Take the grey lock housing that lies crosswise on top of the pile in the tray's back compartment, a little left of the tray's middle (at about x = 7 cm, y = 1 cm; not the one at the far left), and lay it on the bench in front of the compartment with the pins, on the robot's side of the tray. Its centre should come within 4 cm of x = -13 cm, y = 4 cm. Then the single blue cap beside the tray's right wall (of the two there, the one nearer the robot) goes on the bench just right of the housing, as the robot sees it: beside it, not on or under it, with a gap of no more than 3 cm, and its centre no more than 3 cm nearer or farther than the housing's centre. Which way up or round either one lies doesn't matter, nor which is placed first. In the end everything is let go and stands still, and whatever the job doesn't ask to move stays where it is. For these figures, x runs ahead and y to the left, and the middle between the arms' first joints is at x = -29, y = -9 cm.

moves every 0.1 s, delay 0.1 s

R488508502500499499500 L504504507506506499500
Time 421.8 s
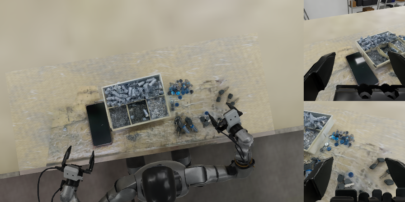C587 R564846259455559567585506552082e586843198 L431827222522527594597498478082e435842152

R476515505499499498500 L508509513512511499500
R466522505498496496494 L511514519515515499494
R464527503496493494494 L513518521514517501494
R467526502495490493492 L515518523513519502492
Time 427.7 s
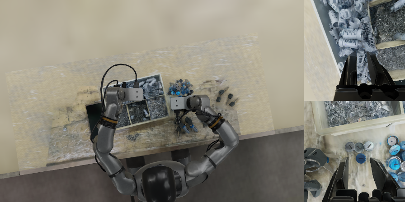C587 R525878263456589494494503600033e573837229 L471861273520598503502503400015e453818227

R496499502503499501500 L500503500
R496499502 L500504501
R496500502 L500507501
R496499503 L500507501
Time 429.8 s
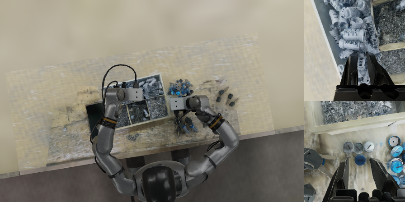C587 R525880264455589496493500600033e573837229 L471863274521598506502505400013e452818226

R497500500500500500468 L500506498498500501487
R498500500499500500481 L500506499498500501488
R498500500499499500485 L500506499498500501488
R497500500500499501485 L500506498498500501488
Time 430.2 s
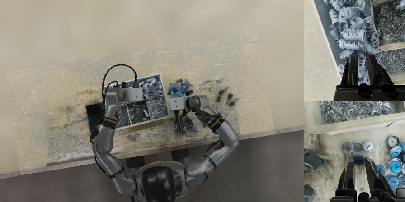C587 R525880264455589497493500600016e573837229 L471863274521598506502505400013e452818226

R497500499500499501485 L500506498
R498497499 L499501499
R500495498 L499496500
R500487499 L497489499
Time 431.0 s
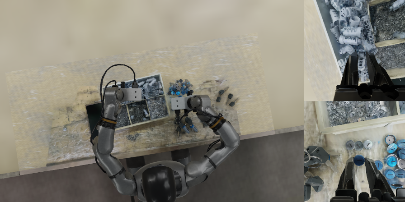C587 R526874263456590496494502600016e573834229 L469857272521598505504505400013e452815225

R496482497 L504486494504501499490
R495491499 L505496499
R496492501 L503495501
R496493501 L502494501
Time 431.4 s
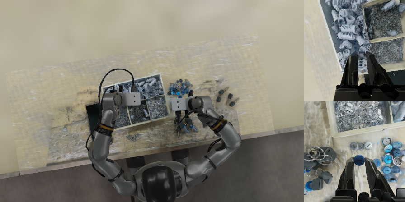C587 R526869262456590495494502600016e574831228 L469853270520597509504508400013e449812221

R496493502 L502494501
R495493502 L502495501
R495493502 L502495501
R496493502 L502494501
R496493502 L502494501
R495493501 L502494502
R495493501 L502494501
R495493502 L502494501
R496493502 L502495501
R496493502 L502495501
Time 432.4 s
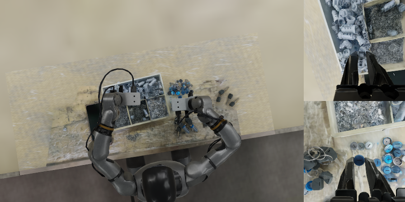C587 R526869262456590495494503600016e574831228 L469853270521597509504508400013e449811220

R494488498502498501490 L501494486501501499490
R492484494502497501490 L501492471499501498490
R491481492502497501490 L501492464498502498490
R490482491502497502490 L504496461497503499490
R489483490502496502490 L503497459498503499490
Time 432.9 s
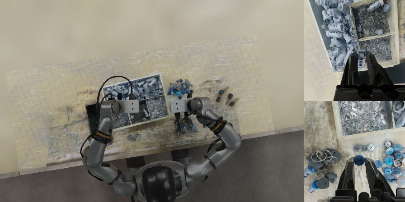C587 R525866260457590494492503600016e574830228 L468851261523597507503507400013e443809214

R489485490502496502490 L502497461498502499490
R488486489502496502490 L503499461497503500490
R487487488502496502490e499489500 L502500460497502500490
R487487489502497501490e498489500 L501501461498502499490
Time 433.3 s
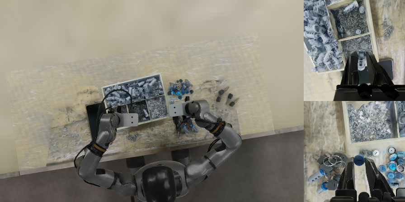C587 R522863256456590492488503599016e573828228 L468850247524597504502504400013e437808205

R488491488501497501490 L501505460497502499490
R487495487500497501490 L501509460497502500490
R487494488501497501490 L501509463
R485492488502496501490 L500517468499502500490
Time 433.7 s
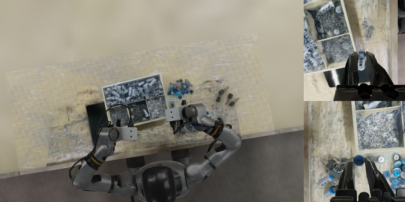C587 R519861251457590491485503599016e573826229 L468852234525597501501501400013e433811196

R486492488503496501490 L500525471
R486493489502497501490 L500527475
R486494489502497502490 L500533482
R486495489502497502490 L500535490
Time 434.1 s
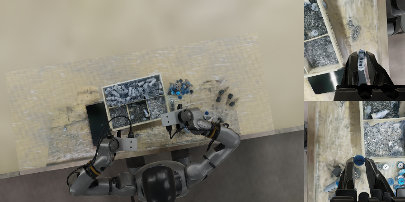C587 R515861247457590490482503598016e571826230 L467859224526597501500502400013e429815189

R488495490502497501490 L500534494
R490495493502498501490 L500524497
R489495492502498501490 L500519499
R488496490502497501490 L499517501
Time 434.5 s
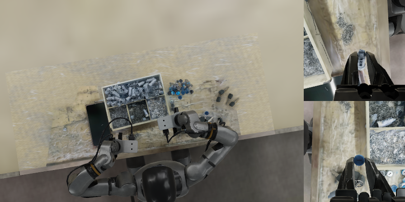C587 R512861244457590489480503598016e569826232 L468870221526596500499500400013e428818189

R487496490502497501490 L500516501
R491496494502498501490 L500510501
R492496495 L500506501
R492496496502498502490 L499505501
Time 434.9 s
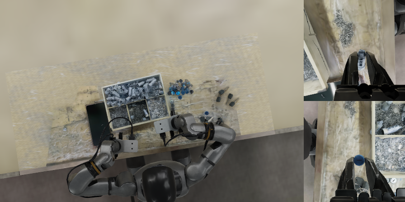C587 R509861241457590488478503598016e567827234 L468874222527596500500500400013e428819189

R491496494502498502490 L499505500
R491496495502498501490 L499505500
R491497494 L500505500
R493497496e496493501 L500504500
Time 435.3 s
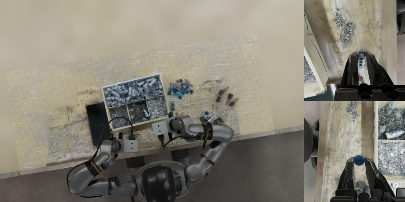C587 R507861239457589487477503597016e565827235 L468876222526596500500500400013e428819189

R495496498e500492499 L500503500
R497497499 L500502500
R497498499 L500502500
R497497500 L500502500
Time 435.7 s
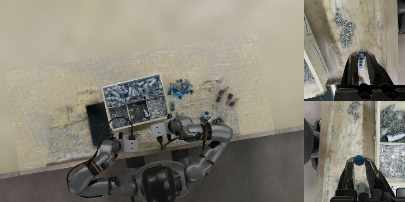C587 R506861238457590487477502597016e565826235 L468876222526596500500500400013e428819190

R497497501 L500502500
R498497501
R498497501
R497496501
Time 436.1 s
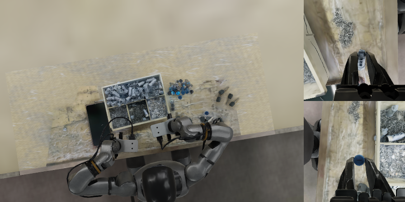C587 R506861238457590487477503597016e565826235 L468876222526597500499501400013e428819190

R497497501
R497497501
R497497500
R497497500
R498496500
R496496500 L499501500499501501514
R495497499502498501490 L499500500499501501512
R493497498502498501490 L499498500499500500512
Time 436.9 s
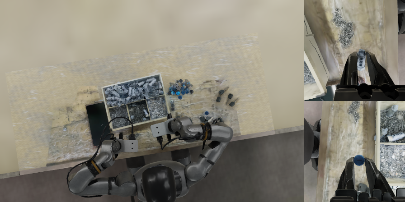C587 R506861238457590487477503597016e565826236 L468876222526597500499500400018e428819190

R492496498502498502490 L499497500
R490496495502497501490 L500493501
R489496495502497501490e493492503 L500490501
R487497493502497501490e491491504 L490481501502496498500
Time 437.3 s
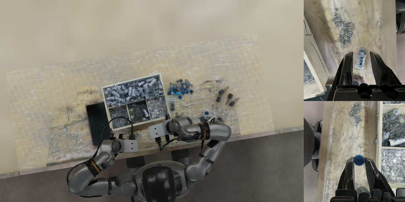C587 R504861236457590487474502597016e563826237 L468875222526597499499500400025e428820189

R486498492501497501490 L479474500503493496500
R486499491500497501490 L473472502505491495500
R481500489500496501490 L468478506505492496500
R477502486501496501490 L464482508505491496500
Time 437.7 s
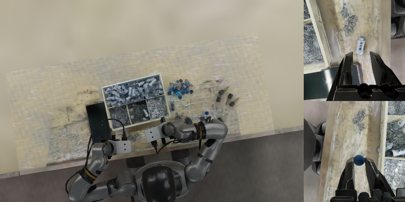C587 R499862233457589486471502596016e558825239 L462867222532595505508503400025e427824180

R475502485501495500490e475491507 L463485510505491496500
R476503485501496500490e476488505 L461489511505491496500
R474506485500496500490 L460493513505491495500
R474508483499496501490 L461496513504492495500e502495496
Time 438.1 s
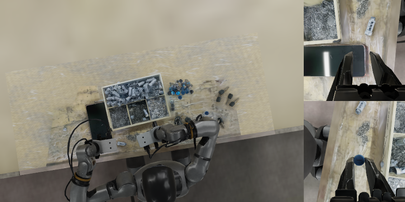C587 R491863228458590484466501594016e550823241 L449863225537592514520507402025e427829174

R472511485501496501490 L475498508502495497500e501492499
R471514485501496501490 L490495506503499499500
R477511489501497501490 L501490507506502500500
R481512494 L502494503503501500500
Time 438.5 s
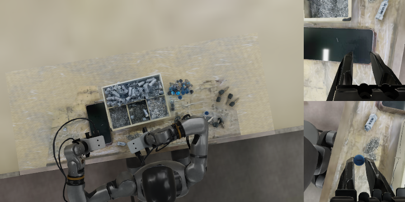C587 R482869222460589480460502592016e540826243 L441863227538591518526507404025e428828173

R484513496 L502496502
R484514494501499501490 L502497501
R487512497 L502497501
R490506499 L502497501
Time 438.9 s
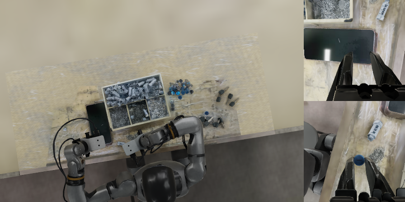C587 R478874220460589480460502591016e535829243 L441863227538591518526509404025e428828173

R493506500 L501497501
R495505500 L501497501
R496507500 L501497501
R497506500 L501497501
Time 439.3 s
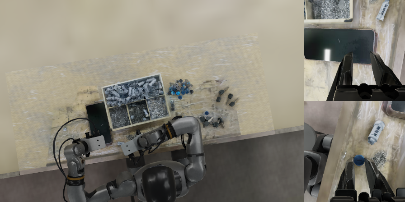C587 R476877220460589480460502592016e533831243 L441863227538591518526509404025e428828173

R497506500 L502497501
R497505499 L502497501e501494500
R497503499 L501498500e501493500
R498502499 L501497502
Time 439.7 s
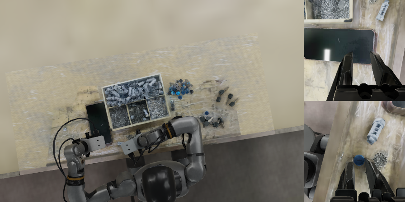C587 R476879220459589481461502592016e533833243 L441863227538591517527507404025e428827173

R500501499 L502494505504501500500
R500501498 L501497502
R501501498
R501501498
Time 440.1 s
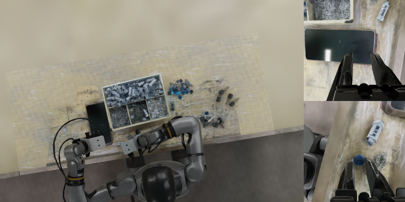C587 R475879220458589481461501592016e533833243 L441862228538590519526509404025e428826173

R501501498
hold
hold
hold
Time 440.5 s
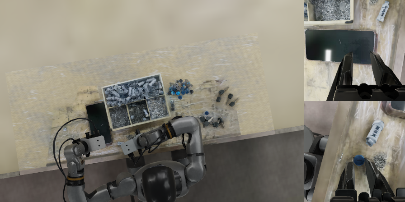C587 R475879220458589481461501592016e533833243 L441862228538590519526510404025e428826173

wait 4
R500501499501498499514
R501501499501498499509
R501501499501498499507
hold
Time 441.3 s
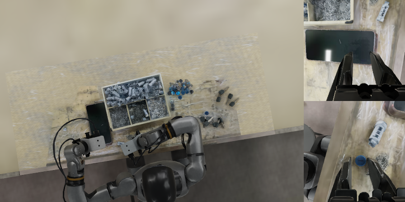C587 R475879219458589480460502591025e533833243 L441862228539590519526510404025e428826173

hold
hold
R502495501
R503489502
R510476504501500499506
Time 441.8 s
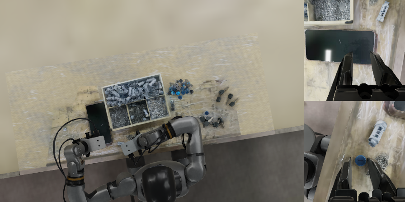C587 R476879220459589480459501591025e534832243 L441862228539590519526510404025e428826173

R514463505500500501506
R518459506
R519463505
R511476502500497502500
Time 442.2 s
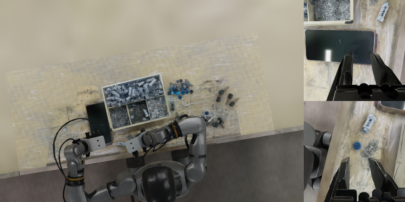C587 R482870223460590482462501592030e539826243 L441862228539590519526510404025e428826173

R503486499501497502500
R498493498502498502500
R497494500
R497495500
